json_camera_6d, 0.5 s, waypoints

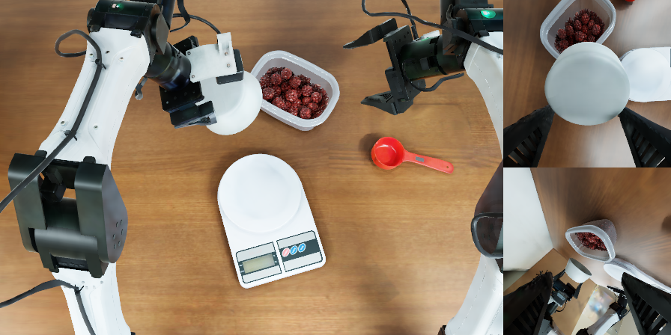R 175 -154 837, -70 6 71, 36 89 27, 83. L -76 -118 848, 40 23 89, 22 91 -34, 90. Camera 897, -1 -34 -94
{"right": {"position": [0.175, -0.154, 0.837], "rotation": [0.616, -0.446, 0.650, 0.357, 0.893, 0.275], "gripper": 0.083}, "left": {"position": [-0.076, -0.118, 0.848], "rotation": [0.889, -0.333, -0.315, 0.221, 0.913, -0.342], "gripper": 0.090}}

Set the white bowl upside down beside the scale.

{"right": {"position": [0.216, -0.103, 0.848], "rotation": [0.806, -0.442, 0.393, 0.493, 0.869, -0.034], "gripper": 0.084}, "left": {"position": [-0.145, -0.088, 0.889], "rotation": [0.980, -0.198, 0.024, 0.195, 0.923, -0.332], "gripper": 0.085}}
